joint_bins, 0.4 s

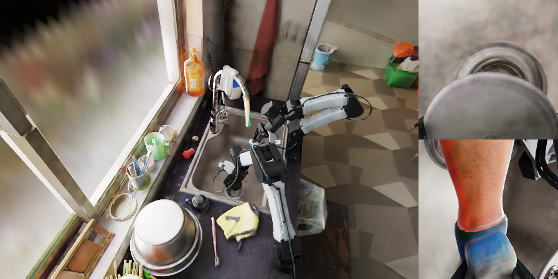R joints 14 37 18 -35 -11 -97, 185 -220 59, 50 33 -80, 75 30 59, 28. L joints -57 140 84 -24 -6 -35, 260 -69 -115, 19 -9 -98, -37 -93 1, 85. Camera 184 642 982, 19 -65 -74, -96 -28 0

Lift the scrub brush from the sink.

121 123 131 121 123 124 0 126 133 129 131 128 126 115
